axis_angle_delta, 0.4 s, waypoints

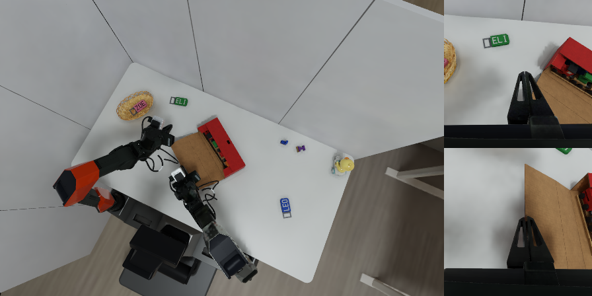R 266 76 89, 55 66 -51, 80 -59 11, 2. L 400 184 154, 79 -5 -61, 0 -100 8, 0. Camera 224 -130 1103, 19 8 -98, 41 -91 0

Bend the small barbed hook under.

right position: 1.0 -0.9 0.1; rotation: 0.60 0.80 -0.02 27.2; gripper: 0.0
left position: 0.0 0.0 0.0; rotation: 0.10 0.87 -0.49 0.1
